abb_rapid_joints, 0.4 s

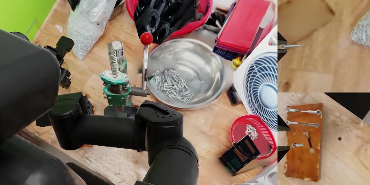R joints -49 0 111 -95 17 71 55, 238 94 53, 9 1 -100, 82 57 8, 28. L joints -2 24 -5 -93 81 79 59, 342 267 42, 13 1 -99, 8 -100 0, 9. Camera 58 -206 947, 38 20 -90, 46 -89 0
T_ROB_R: MoveAbsJ [-48.7,-0.1,111.1,-94.9,17.4,71.4,55.1], vmax, fine, tool0;
T_ROB_R: g_MoveTo 27.6;
T_ROB_L: MoveAbsJ [-2.1,23.7,-4.6,-93.0,81.1,78.6,59.3], vmax, fine, tool0;
T_ROB_L: g_MoveTo 8.9;

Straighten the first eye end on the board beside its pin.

T_ROB_R: MoveAbsJ [-44.7,0.0,108.1,-90.6,27.9,66.2,61.4], vmax, fine, tool0;
T_ROB_R: g_MoveTo 27.8;
T_ROB_L: g_MoveTo 0.0;
